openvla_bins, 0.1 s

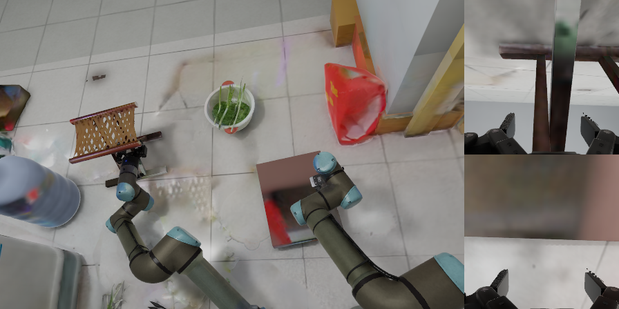R 443 129 1369, 44 32 84, -18 -88 43, 87. L -479 -50 1623, -11 -71 70, -96 25 11, 79. Camera 1503, -19 -39 -90

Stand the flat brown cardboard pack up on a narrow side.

129 127 128 128 128 129 254 128 128 128 128 128 128 229
